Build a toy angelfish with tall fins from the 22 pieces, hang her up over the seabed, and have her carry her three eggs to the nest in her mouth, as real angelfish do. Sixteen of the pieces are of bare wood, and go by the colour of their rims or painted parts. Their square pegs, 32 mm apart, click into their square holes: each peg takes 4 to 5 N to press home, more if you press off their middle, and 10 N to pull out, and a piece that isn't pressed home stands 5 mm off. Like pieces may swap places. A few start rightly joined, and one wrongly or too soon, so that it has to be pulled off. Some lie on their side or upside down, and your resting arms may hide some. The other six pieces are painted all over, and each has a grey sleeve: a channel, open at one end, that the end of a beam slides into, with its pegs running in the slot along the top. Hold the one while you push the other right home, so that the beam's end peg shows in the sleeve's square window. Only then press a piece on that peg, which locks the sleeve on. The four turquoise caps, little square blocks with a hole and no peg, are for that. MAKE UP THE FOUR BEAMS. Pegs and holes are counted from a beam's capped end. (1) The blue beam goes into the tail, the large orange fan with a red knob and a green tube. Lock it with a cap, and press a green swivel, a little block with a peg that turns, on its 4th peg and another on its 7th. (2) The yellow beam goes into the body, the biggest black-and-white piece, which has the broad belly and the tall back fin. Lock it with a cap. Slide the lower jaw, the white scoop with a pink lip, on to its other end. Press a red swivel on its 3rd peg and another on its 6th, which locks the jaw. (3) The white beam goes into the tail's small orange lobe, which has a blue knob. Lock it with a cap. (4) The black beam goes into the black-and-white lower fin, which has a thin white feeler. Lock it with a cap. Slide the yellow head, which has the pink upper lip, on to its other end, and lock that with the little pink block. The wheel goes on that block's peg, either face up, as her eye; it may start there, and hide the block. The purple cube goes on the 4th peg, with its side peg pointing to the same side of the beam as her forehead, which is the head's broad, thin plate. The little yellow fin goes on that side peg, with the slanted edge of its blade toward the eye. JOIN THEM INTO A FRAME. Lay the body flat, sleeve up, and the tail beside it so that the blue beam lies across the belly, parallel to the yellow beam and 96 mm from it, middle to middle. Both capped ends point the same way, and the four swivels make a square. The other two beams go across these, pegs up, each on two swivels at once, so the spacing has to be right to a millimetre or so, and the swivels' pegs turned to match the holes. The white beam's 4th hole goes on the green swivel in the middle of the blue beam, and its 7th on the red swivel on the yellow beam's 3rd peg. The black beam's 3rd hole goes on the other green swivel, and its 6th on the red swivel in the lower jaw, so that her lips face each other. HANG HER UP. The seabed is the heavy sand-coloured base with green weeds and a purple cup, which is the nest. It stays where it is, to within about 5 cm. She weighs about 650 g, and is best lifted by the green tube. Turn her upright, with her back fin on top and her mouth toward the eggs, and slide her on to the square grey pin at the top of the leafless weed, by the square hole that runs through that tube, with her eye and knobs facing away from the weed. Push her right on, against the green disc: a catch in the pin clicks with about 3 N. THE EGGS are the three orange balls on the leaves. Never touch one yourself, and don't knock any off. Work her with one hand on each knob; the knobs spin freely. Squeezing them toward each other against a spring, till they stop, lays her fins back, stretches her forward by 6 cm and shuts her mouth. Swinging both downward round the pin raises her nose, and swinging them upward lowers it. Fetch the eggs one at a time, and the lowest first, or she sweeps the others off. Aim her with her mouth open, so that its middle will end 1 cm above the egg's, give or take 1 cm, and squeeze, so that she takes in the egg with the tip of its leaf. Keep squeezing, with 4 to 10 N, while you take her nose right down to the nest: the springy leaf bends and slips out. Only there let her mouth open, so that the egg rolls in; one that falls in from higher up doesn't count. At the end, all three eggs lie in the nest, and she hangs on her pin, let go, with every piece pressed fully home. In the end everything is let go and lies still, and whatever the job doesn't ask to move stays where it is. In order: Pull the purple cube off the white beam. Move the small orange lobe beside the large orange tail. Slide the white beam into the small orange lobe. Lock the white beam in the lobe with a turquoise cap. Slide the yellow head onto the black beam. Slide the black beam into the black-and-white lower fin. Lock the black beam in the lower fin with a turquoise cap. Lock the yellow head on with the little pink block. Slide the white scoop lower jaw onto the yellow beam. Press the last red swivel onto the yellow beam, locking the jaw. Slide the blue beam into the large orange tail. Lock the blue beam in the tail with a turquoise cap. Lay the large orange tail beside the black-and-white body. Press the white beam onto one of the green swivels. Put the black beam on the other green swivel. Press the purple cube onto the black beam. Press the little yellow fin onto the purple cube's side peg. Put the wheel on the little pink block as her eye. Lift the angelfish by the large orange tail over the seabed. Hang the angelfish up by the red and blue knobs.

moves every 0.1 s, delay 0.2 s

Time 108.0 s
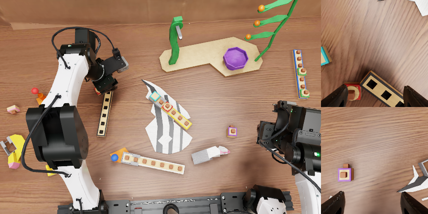C570 R578683301505587550599501488057 L450699353524596518559500419057

L482507542498482502500
L483508540498483502500
L484514536498483502500
L486519529498484501500
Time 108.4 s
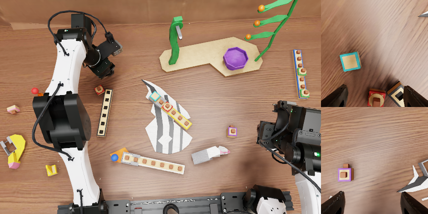C570 R578683301505587550599501488057 L445699368520596521572500431057

L487521522498486501500
L490522512498489501500
L492521505498492502500
L494521501498494502500
